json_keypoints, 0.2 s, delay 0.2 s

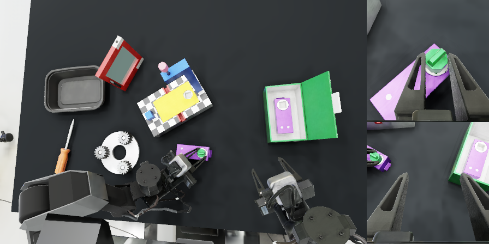R 261 -258 176, 74 35 -58, 43 -90 0, 55. L 283 -88 42, 57 -66 -50, -76 -66 1, 23. Camera 299 -196 730, 11 22 -97, 2 -97 -22
{"right": {"points": [172.7, -300.2, 245.5, 244.9, -224.1, 176.3, 277.1, -291.7, 176.1]}, "left": {"points": [214.6, -8.9, 101.2, 266.5, -101.8, 41.8, 298.8, -73.8, 41.6]}}

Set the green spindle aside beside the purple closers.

{"right": {"points": [172.8, -300.2, 245.6, 244.7, -223.5, 176.2, 277.5, -292.2, 176.1]}, "left": {"points": [202.9, -7.1, 133.5, 256.5, -96.8, 73.8, 272.6, -85.0, 73.7]}}
